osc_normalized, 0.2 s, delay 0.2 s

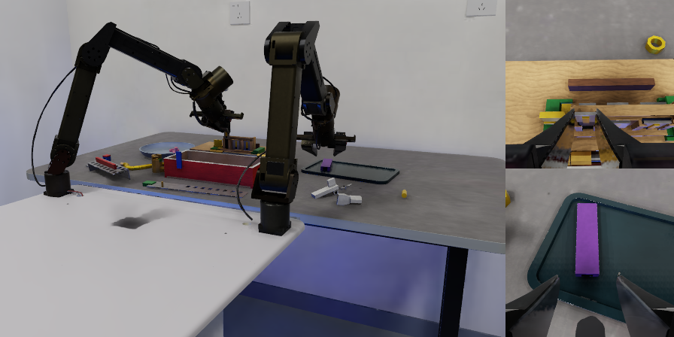R 459 -280 67, 70 13 -71, 18 -98 -1, 49. L 409 25 124, 71 0 -70, -1 -100 -1, 17. Camera -817 -631 371, 88 40 -26, 41 -91 -1

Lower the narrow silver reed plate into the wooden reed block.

[0.000, 0.000, 0.000, 0.000, 0.000, 0.000, -0.18, -0.001, 0.001, -0.021, 0.000, 0.000, 0.000, 1.00]
